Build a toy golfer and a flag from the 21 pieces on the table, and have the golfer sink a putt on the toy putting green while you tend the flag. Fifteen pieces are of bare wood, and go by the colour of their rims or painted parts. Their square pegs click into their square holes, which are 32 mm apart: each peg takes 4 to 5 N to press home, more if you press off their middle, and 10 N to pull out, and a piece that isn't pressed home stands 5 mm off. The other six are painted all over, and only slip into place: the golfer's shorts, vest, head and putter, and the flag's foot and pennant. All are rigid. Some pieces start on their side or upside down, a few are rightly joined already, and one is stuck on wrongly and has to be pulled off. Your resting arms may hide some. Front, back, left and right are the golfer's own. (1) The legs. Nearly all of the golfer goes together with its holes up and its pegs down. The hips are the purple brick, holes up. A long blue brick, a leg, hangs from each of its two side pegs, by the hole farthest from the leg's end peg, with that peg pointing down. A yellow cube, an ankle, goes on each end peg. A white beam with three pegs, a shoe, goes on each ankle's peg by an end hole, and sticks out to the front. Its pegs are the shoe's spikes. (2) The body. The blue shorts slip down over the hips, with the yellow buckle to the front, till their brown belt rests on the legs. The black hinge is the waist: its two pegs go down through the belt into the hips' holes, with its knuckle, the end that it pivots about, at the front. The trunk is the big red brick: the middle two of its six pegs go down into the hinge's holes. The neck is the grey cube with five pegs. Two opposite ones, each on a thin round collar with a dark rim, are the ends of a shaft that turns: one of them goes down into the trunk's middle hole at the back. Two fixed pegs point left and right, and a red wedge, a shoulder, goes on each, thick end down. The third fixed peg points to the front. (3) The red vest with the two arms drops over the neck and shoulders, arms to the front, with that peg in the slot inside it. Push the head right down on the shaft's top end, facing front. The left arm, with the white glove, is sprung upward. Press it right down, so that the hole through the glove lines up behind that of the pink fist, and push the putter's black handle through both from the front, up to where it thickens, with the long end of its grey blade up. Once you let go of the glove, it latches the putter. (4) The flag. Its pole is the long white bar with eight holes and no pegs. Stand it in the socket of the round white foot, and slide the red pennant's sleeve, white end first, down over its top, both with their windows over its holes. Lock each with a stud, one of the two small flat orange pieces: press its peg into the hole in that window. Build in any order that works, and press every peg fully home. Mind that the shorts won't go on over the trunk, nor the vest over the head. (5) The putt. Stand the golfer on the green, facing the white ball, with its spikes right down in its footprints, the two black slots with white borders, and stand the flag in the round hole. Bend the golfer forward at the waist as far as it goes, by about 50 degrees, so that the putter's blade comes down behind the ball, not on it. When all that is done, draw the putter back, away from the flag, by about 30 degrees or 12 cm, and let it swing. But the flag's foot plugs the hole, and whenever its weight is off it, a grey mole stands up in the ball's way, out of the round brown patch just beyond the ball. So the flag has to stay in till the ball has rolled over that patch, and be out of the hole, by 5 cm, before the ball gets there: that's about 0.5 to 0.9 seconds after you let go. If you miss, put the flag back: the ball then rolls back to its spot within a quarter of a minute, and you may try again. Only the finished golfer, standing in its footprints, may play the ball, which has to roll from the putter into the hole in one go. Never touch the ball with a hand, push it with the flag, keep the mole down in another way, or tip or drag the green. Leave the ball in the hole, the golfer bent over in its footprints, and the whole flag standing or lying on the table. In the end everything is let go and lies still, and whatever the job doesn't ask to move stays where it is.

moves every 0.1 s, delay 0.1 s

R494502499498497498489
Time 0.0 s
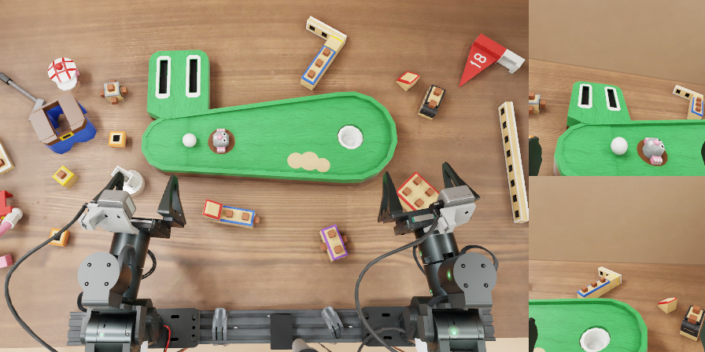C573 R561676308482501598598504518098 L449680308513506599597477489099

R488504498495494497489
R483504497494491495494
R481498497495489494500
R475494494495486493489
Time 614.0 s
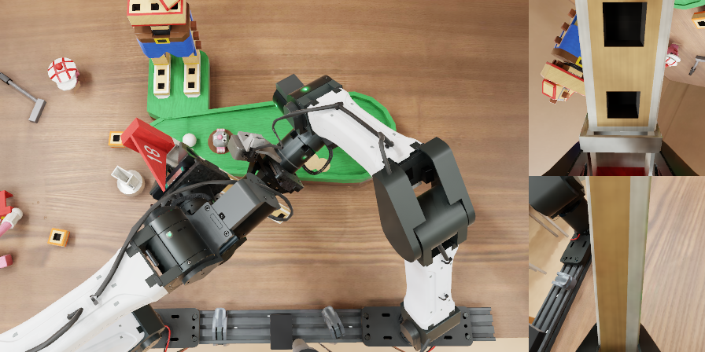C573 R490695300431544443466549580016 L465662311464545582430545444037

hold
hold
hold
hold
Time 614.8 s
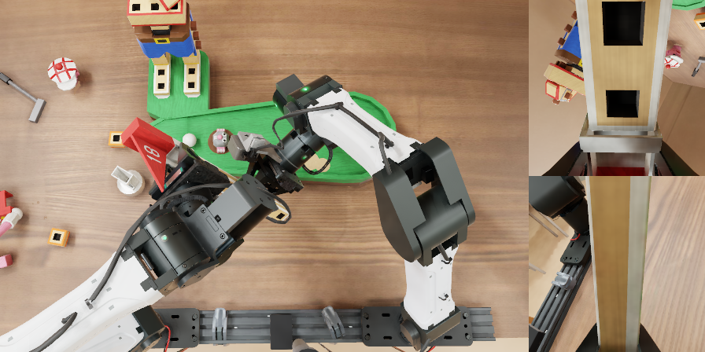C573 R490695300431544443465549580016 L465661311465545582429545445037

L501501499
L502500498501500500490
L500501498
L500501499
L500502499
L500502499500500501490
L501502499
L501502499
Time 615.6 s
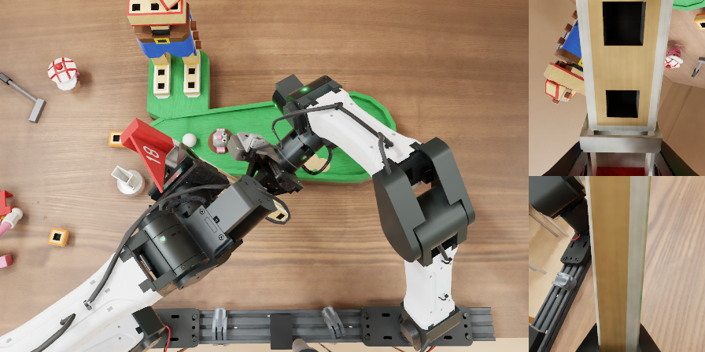C573 R490695300431544443465549580016 L465661311465545582429545446037

L501502499
L502502499500500500490
L502502499
L502502499
L502502499
L502502499
L502501499
L502501499
L502501499
L502501500
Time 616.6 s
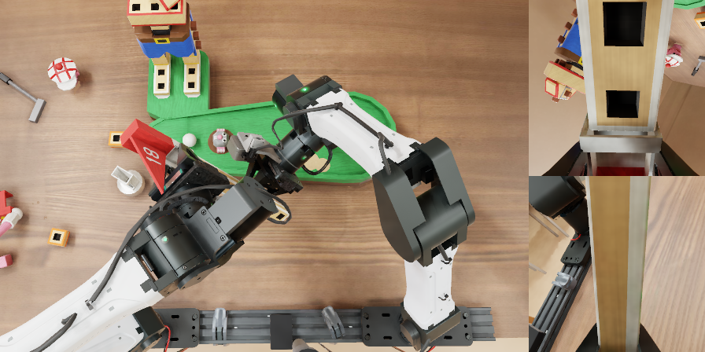C573 R490695300431544443465549580016 L465661310465544583430546446037

L502501500
L502501500
L502501500
L502501500
L502501500
L502501500
L502501500
L502501500
L502501500
L502501500
L501500499
L500500498500500500490
L499500499
L498501500499500500490
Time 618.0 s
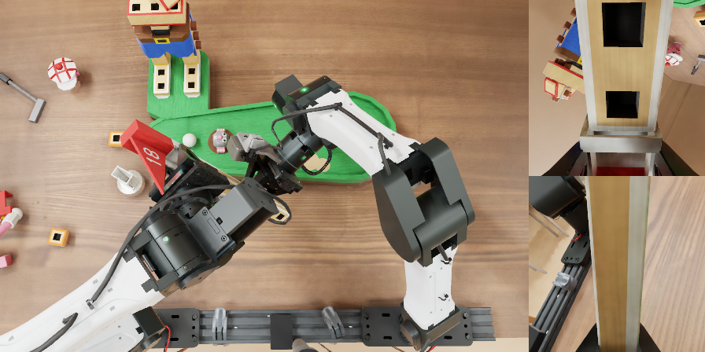C573 R490695300431544443465549580016 L465661310464544582429545445038

L498501500
L498501500
L498502500
L498502500
L500501500
L501501500499501499490
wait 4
L496496501
L492490502
L488485502
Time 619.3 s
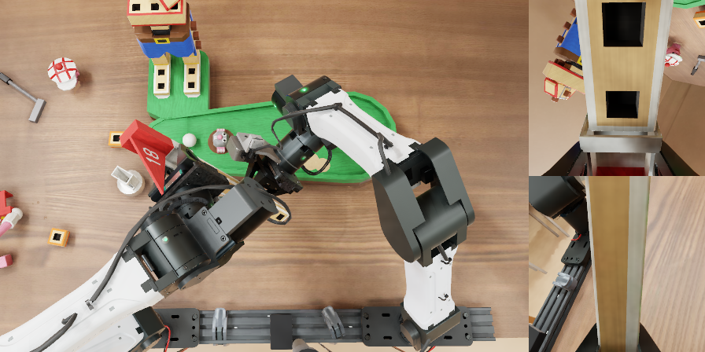C573 R490695300431544443465549580016 L465661310465545582430545445038

L485479503
L483474504
R501502500 L482470505503499501490
R503503500503499499490 L486475505504498501490
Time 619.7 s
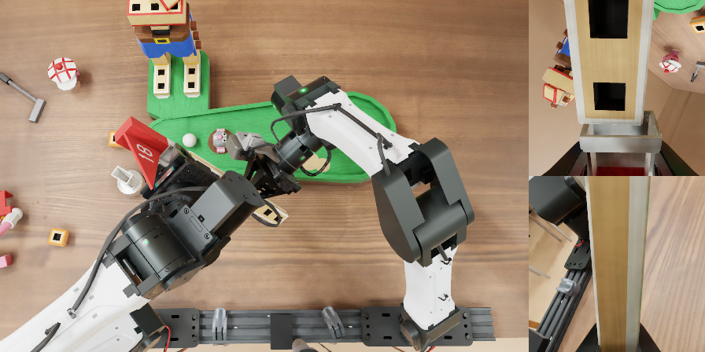C573 R489694300429541442466551579016 L463660310469550581429544446038

R503504500504499499490 L490481503505497502490
R503504500504498499490 L494487502505496502490
R504504500504498499490 L494489502506496502490
R504504500504498499490 L495491502506495502490
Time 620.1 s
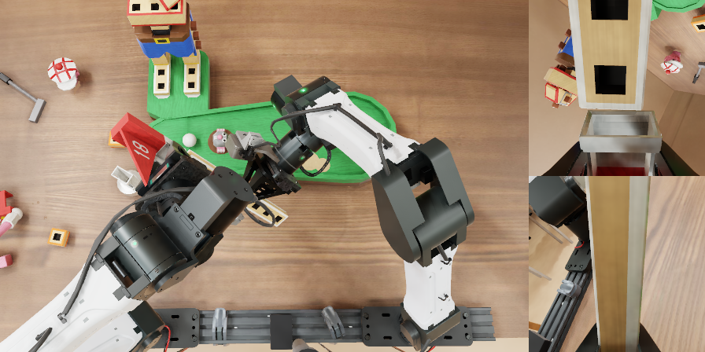C573 R489694300429541442466552578016 L463659310471551581428544447038

R503504500504498499490 L494491502506495502490
R503504500504498499490 L492491503506494502490
R503504500504498499490 L489490503506494503490
R503504500504498499490 L489489503506494503490
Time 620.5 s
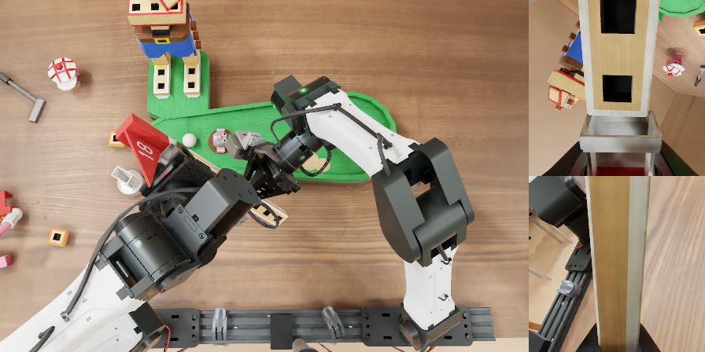C573 R489694300429541442466552578016 L464659310472551581428545447038

R503504500504498499490 L489489503506494503490
R503504500504498499490 L489489503506494503490
R503504500504498499490 L489489503506494503490
R503504500504498499490 L489489503506494503490
R503504500504498499490 L489489503506494503490
R503504500504498499490 L490490502506494503490
R503504500504498499490 L492491502505495503490
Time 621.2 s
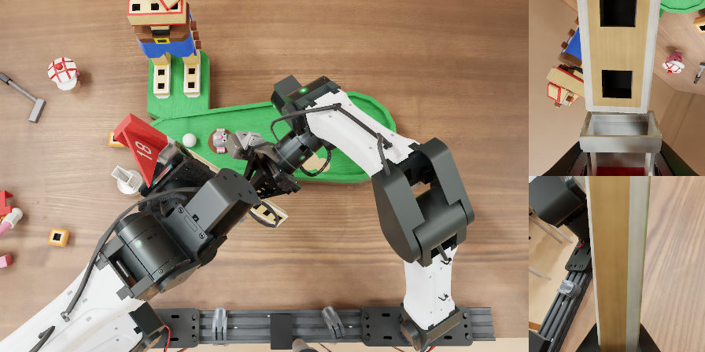C573 R489694300430541442466551579016 L463658310470549582429545447038

R503503500503499499490 L494493502503497502490
R502502500 L495495501502498501490
R502502500 L496495501
R502501499 L497495501
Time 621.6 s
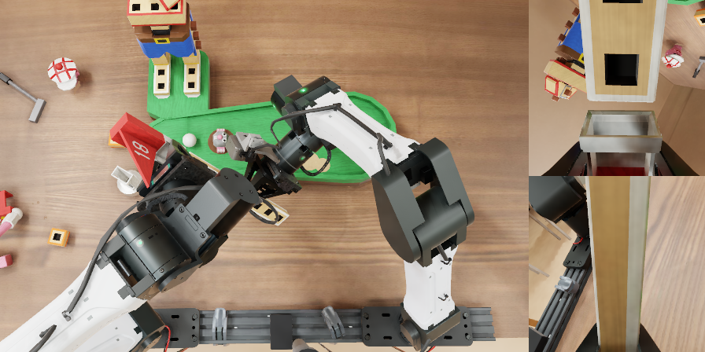C573 R489694300430543442466550579016 L463658311468547582429545446038

R502501499 L497495500
R502501499 L497495500
R502501499 L497495500
R502501499 L497495501
R502501499 L496495501
L497495500
L497495500
L497495500
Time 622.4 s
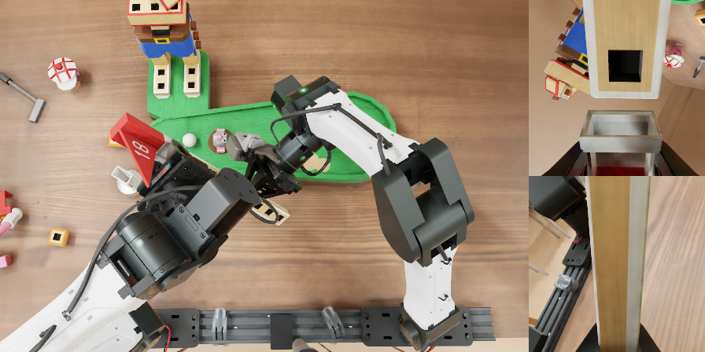C573 R489695300431543442466550579016 L463658311468547582429546446038

L496495501
L496495501
L497495500
R500498500 L497495500
L498498501
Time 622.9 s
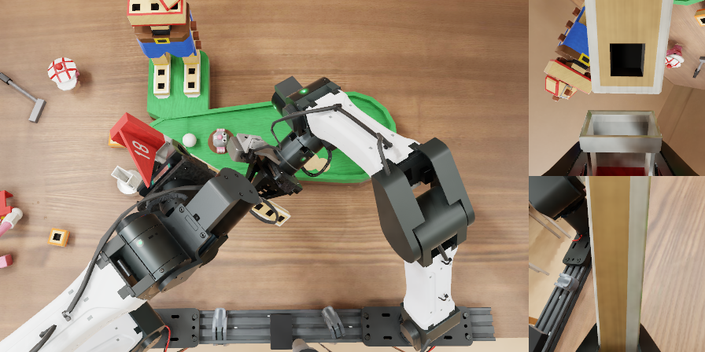C573 R490695299431544442466550579016 L463658311468547582429546446038

L499501501500499500490
L500503502499499500490
L501506502497499500490
L501506501
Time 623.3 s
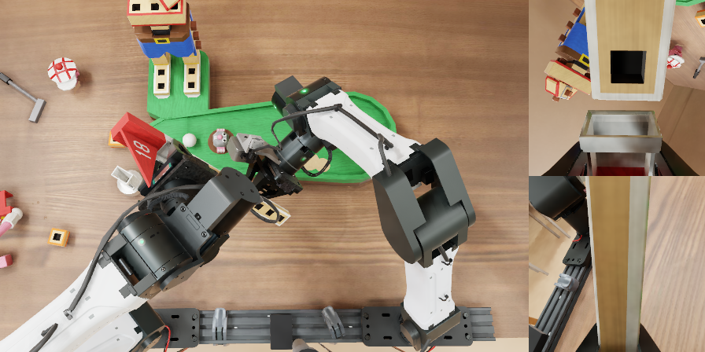C573 R490695299431544443466550579016 L463659311468548582429545446038

L500503500
L498500500
L497500500
L497499500
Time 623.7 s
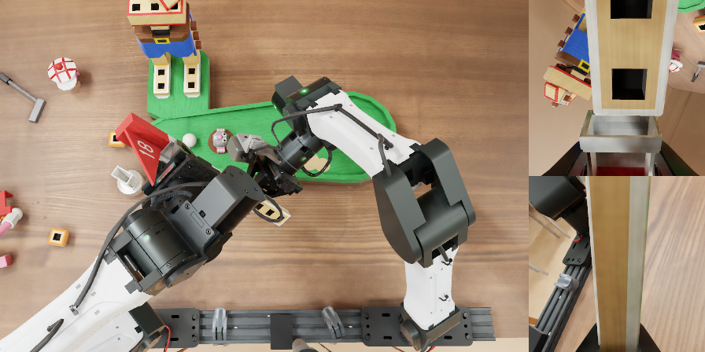C573 R490695299431544443466550579016 L464660311469549581429545445038

L497499500
L497499500
L497499500
L497499500
L497499500
L498499500
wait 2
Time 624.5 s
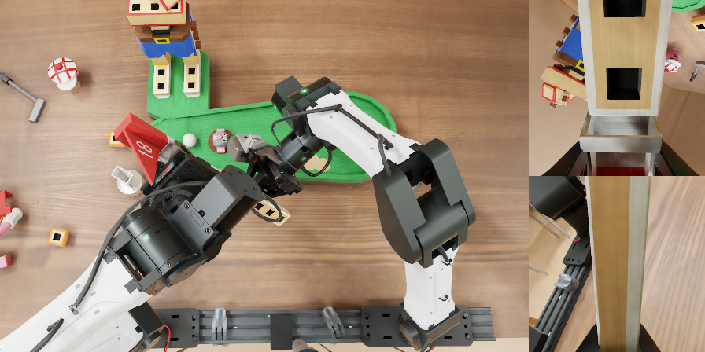C573 R490695299431544443466550579016 L463660311468550581429544445038

hold
L498498500501499501490
L497497499502499502490
L498497499
L498497499
L498497499
L499497500
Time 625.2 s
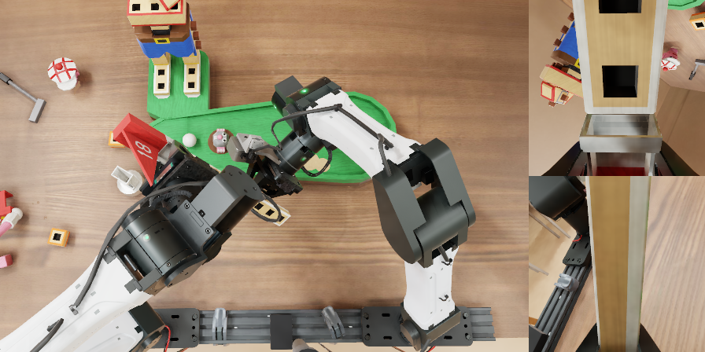C573 R490695299431544443466550579016 L463660311467549581430544444038

L499497500
L499497499
L499497499
L499497500
L499497500
L500497500
L500497500
L500497500
L500497500
L500497500
L499498500
hold
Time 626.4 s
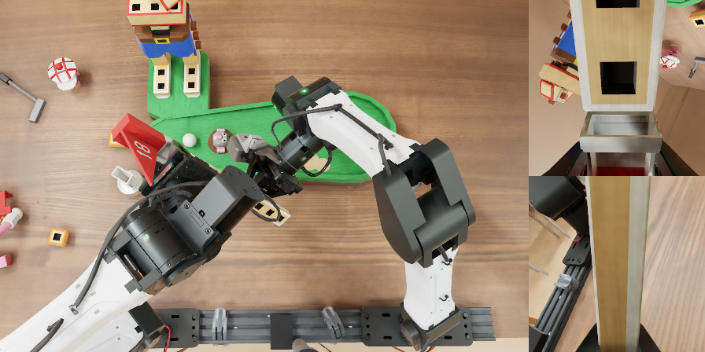C573 R490695299431544443466550579016 L462659311466548581429544444038

hold
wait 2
L503502499
L505504498
L507506498500500499490
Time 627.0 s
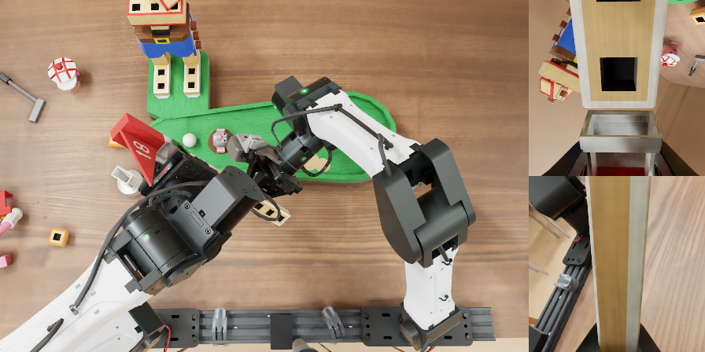C573 R490695299431544443466550579016 L463659311466547581430545445038

L506508499
L505509498
L505510498
L503509498
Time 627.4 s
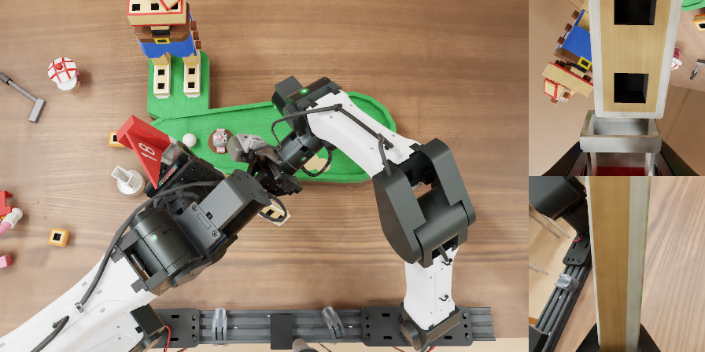C573 R490695299431544443466550579016 L465660311467547582431546445038

L501508498
L500507498
L500507498498500502490
L500507498498500502490
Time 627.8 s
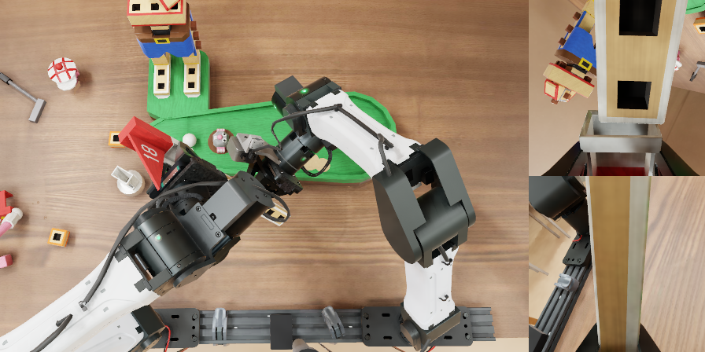C573 R490695299431544443466550579016 L465660311467547582431547445038

L500507499498500502490
L500507499498500502490
L500507499498501502490
L500506499498501502490
L500506499498501502490
L500506499498501502490
L500506499498501502490
L500506499498501502490
L500506499498501502490
L500506499498501502490
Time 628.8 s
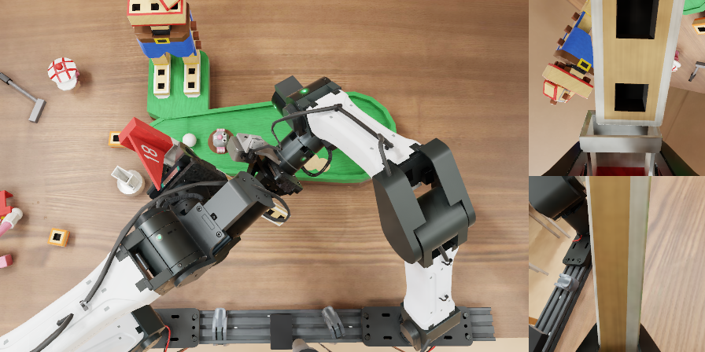C573 R490695299431544443466550579016 L465661311466548581431546444038

L501505499
L501504499
L501503499
L501503499
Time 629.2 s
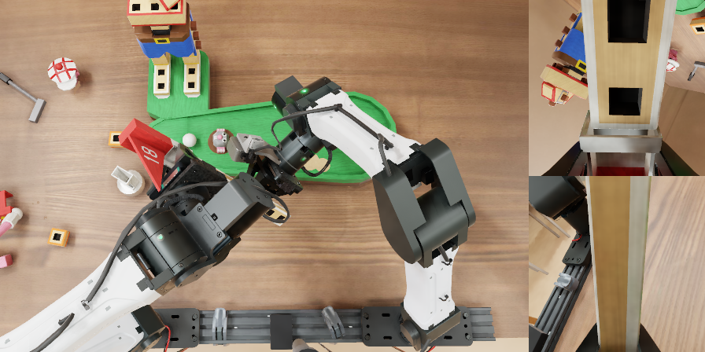C573 R490695299431544443466550579016 L465662310466548581431545444038

L501503500
L501502500
L501502499
L501502500
L501502500
L501502500
L501502500
L502501499500500500490
L502501498502500500490
L501501499
L500502499501501500490
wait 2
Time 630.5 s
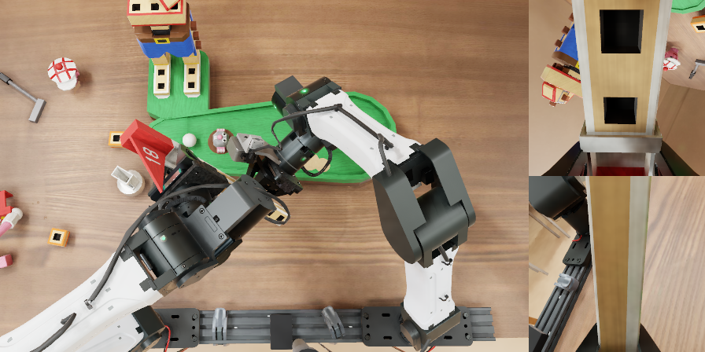C573 R490695299431544443466550579016 L465662310465546582430545445038

L501500499
hold
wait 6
L503502498500500500509
L505504498
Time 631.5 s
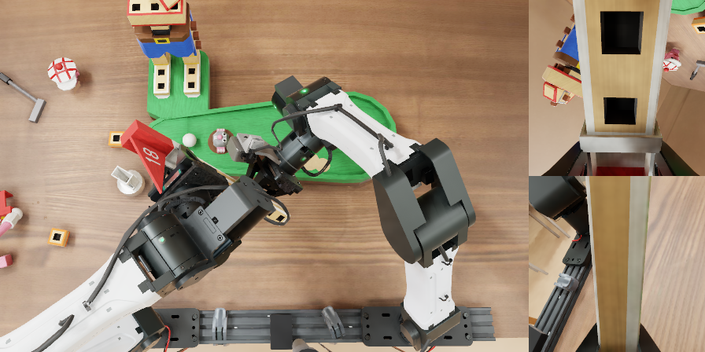C573 R490695299431544443465550580016 L465662310466546582430546445038

L505505498
L506506499
L507508499501499500500
L507508499
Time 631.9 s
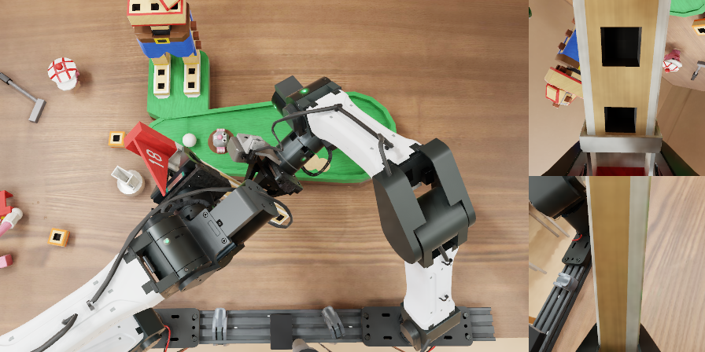C573 R490695299431543443465549580016 L466663310466546582429545446038

L507507498
L508508498
L509508498
L510510498501499499500
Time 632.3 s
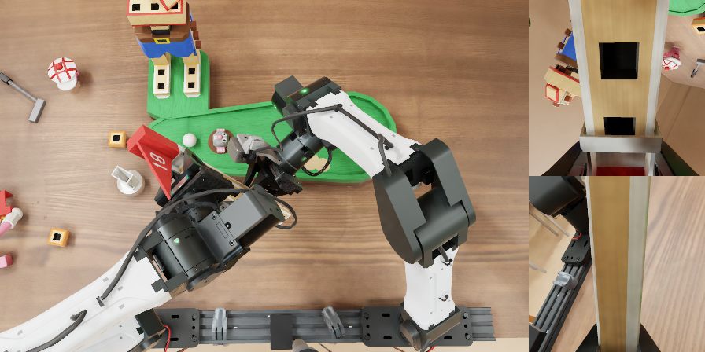C573 R490695299431544443465549580016 L467664309464543583429545446038

L512511498
L513512498501499499500
R499498500 L514513497
R498498499 L515515497
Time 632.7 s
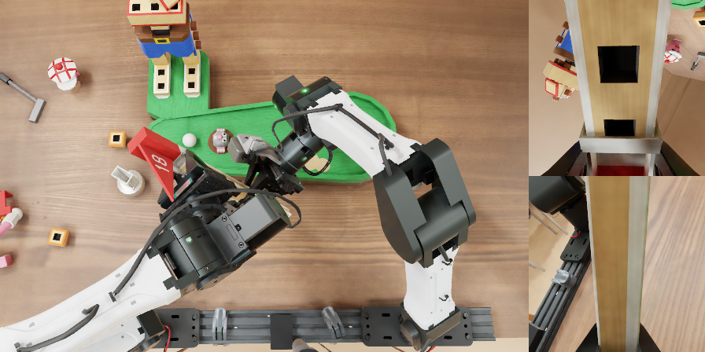C573 R490695300431545443465548580016 L467664309460538583429545446038

R497497499 L516517497497502497500
R497497499 L516517497496502496500
R497496499497501501490 L500500500500500500500
R497496499497501501490 L500500500500500500500
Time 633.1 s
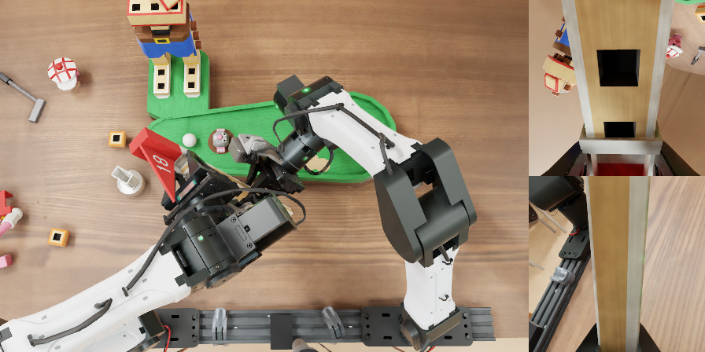C573 R491696300432546443465548581016 L467665309459536584430546446038

R496496500497501501490
R496496500 L502502500
R496496500 L502502500
R496496500 L503505499498501498500
R496497500 L504508499497501497500
R496496500 L505510499496502496500
R496496500 L506512498494502495500
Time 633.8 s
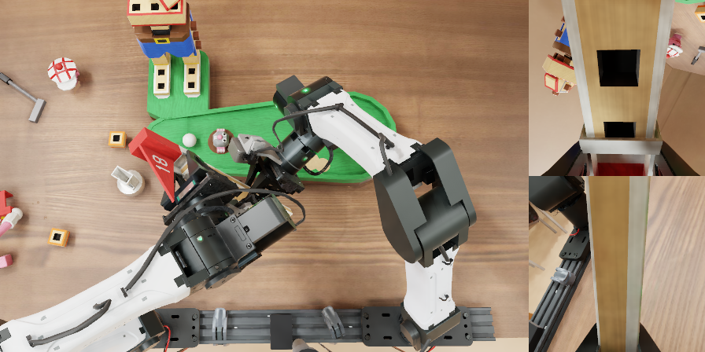C573 R491696300432546443465548580016 L467665309459536584430546446038

R496496500 L507514498493502495500
R496496500 L508515498493503494500
R496496500498501502490 L509517497491503493500
R496496500498501502490 L510519497490504493500
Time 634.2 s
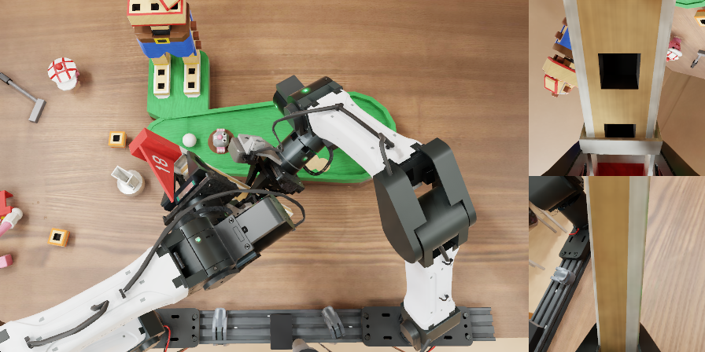C573 R491696300432546443466549580016 L468666309461538584431547446038

R496496500 L509519497491503494500
R497496500 L507516497493502497500
R498497501 L507515496495501498500
R498497501 L508515496496501499500
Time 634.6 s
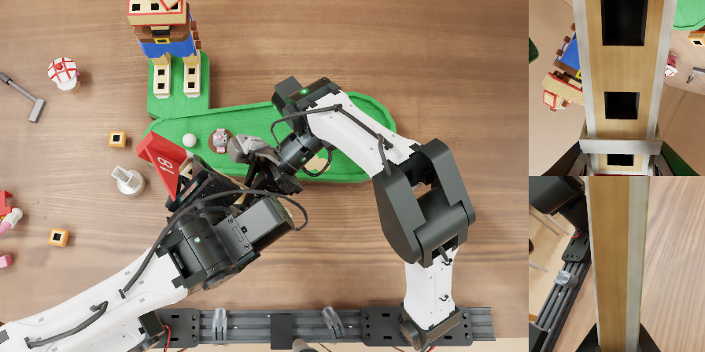C573 R490695299432545442466551579016 L469669308464544582431547445038

R498497501 L509516496496501499500
R498497502501500503490 L509516496496500499500
R498497502 L508515496496500498500
R499497501 L507513497497500498500
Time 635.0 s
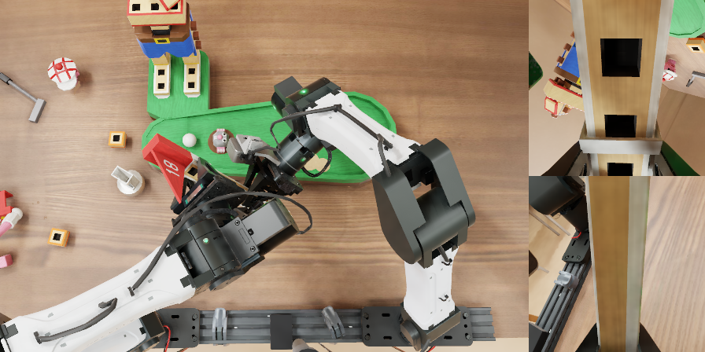C573 R490695299432545442467551579016 L471671308464544582431547445038

R499497501501500503490 L505510497497500498500
R499497501501500503490 L504510497497500499500
R499497501501500503490 L504510497496500499500
R499497501501500503490 L504510497496500499500
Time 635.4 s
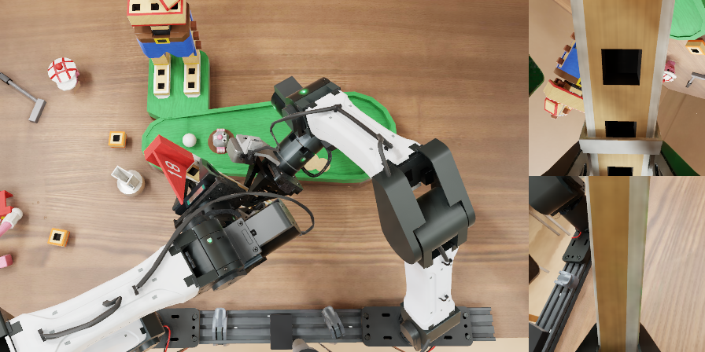C573 R490695299432545442467551579016 L471672308464544582431547445038

R499497501501500503490 L504509497497500498500
R499497501501499503490 L504508498497500498500
R499497501501499503490 L504508498497500498500
R499497501501499503490 L503509497496500498500
R499497502501500503490 L503509497496500499500
R498497502501500503490 L503508498497500499500
R499497501 L504508498497500498500
R499497501501499503490 L503508498497500498500
R499497501501499503490 L503509497496500499500
R499497501501500503490 L503509497496500499500
R498497502501500503490 L503508498497500498500
R499497501 L504508498497500498500
R499497501501500503490 L503508497497500499500
R499497501501499503490 L503508497496500499500
R499497501 L503509498497500498500
R499497501501500503490 L504509498497500498500
R499497502501500503490 L503509497496500499500
R499497501 L503509497496500499500
R499497501501500503490 L503508498497500498500
R499497501 L504508498497500498500
R499497501 L505510497497500499500
R499497501 L507513496497500499500
R499497501 L509514496497500499500
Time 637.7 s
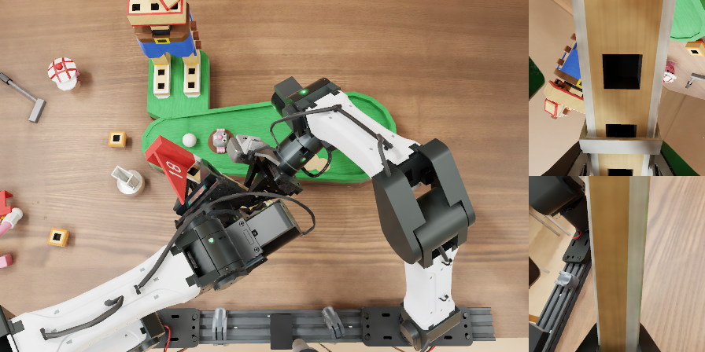C573 R490695299432545442467551579016 L472672308464544582431547445038

R499497501 L509514496497500499500
R499497501 L509515496497500499500
R500498501 L509514496497499498500
R500498501 L509514496497499498500
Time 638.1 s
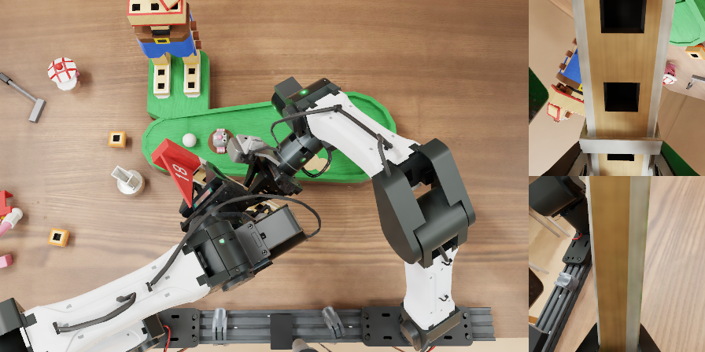C573 R490695299431544442466551579016 L474674307464544583430546445038

L509514497498499498500
L508513497498499497500
L508513497498499498500
L507513497498498498500
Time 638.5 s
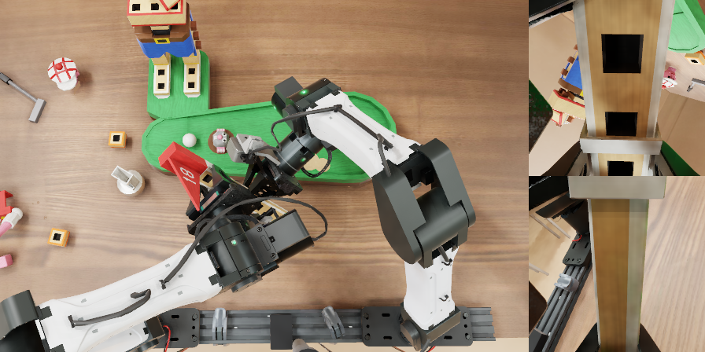C573 R490695299431543443466550579016 L476676307465544583430546446038

L507513497498498498500
L507512497499498497500
L507511498499498497500
L506511498499498498500
